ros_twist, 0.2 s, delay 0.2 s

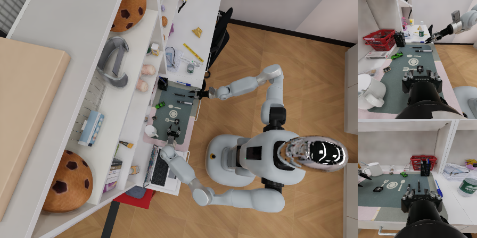R 479 -455 64, 87 -5 -49, -5 -100 0, 37. L 554 -169 62, -4 -79 -61, -100 4 1, 57. Camera 499 99 1447, 2 -23 -97, -99 -15 1

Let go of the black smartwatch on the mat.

right_twist: {linear: {x: 0.007, y: 0.003, z: -0.001}, angular: {x: 0.00, y: 0.00, z: 0.00}}
right_gripper: {position: 0.038}
left_twist: {linear: {x: -0.003, y: 0.019, z: 0.022}, angular: {x: 0.00, y: 0.01, z: -0.01}}
left_gripper: {position: 0.058}
